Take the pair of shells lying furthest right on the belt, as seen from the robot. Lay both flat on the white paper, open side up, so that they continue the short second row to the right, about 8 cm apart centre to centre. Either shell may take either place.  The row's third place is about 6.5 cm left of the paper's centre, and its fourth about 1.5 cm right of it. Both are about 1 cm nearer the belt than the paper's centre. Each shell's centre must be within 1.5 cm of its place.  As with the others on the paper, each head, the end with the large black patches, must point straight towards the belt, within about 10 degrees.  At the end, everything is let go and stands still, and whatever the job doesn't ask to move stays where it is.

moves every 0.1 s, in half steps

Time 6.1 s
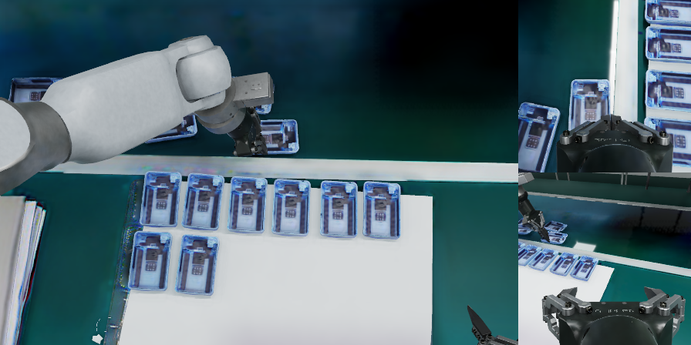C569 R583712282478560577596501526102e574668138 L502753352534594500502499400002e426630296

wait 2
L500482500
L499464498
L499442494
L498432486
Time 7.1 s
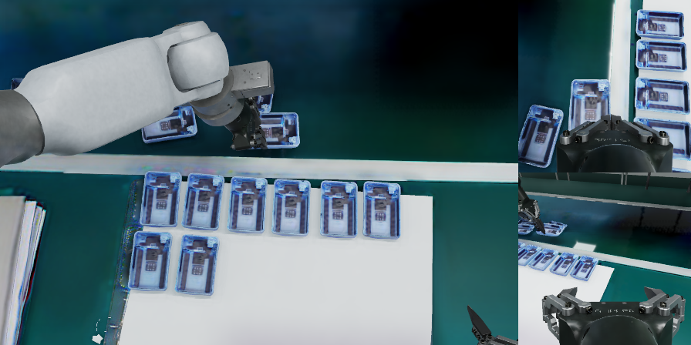C569 R583712282478560577596501526102e574668138 L502742350534594500502499400002e420624295

hold
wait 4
L499496478500484500499
L499492456500468500499
L505492429499466498499
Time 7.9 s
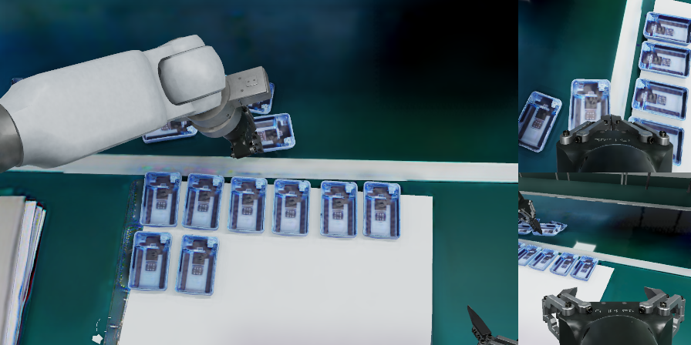C569 R583712282478560577596501526102e574668138 L500741348533594505515500401002e415624294

L511492415499468498499e447502481
L508496432497480499499e473488490
L505496436498484501499
L499496436501476502499
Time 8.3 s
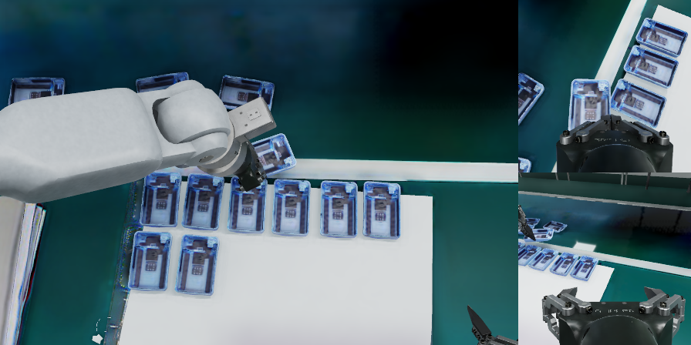C569 R583712282478560577596501526102e574668138 L501739336532594512535500406002e407623291

L500498425500478500499e481488491
L504498423500478500499
L500500425500472500499
L506500433499480498499
